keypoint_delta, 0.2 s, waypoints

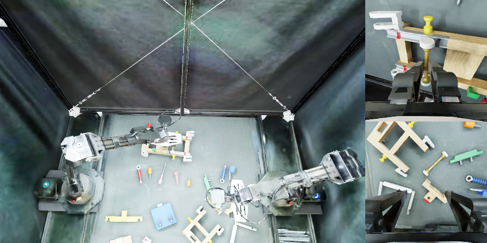R 225 1055 135, -20 98 -5, 2 6 100, 61. L -11 1174 445, 35 91 21, -94 34 9, 6. Camera 1236, 3 90 44, 100 -3 0

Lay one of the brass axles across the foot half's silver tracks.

R500500500500501500500500500 L501499502507497500496501501
